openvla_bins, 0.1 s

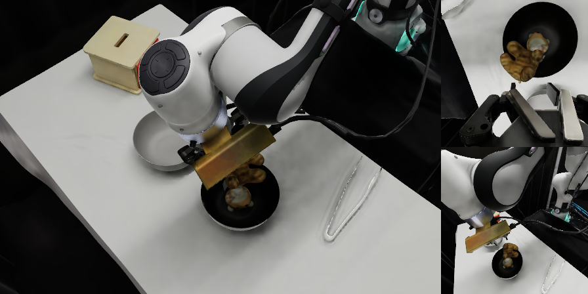R 5 5 802, 20 31 93, -80 60 -3, 54. Camera 842, 0 -55 -84

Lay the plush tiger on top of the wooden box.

129 130 127 128 129 129 163
